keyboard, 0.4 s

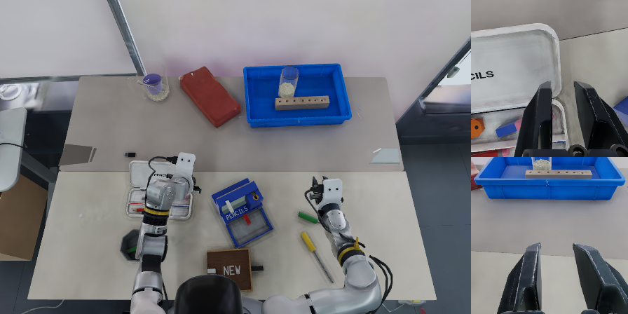R 245 912 347, -9 34 94, 100 0 10, 24. L -142 958 368, 8 86 50, 98 2 -18, 17. Camera 1039, 0 91 42, 100 0 0

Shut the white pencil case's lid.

L> d4 w1 q1 x1
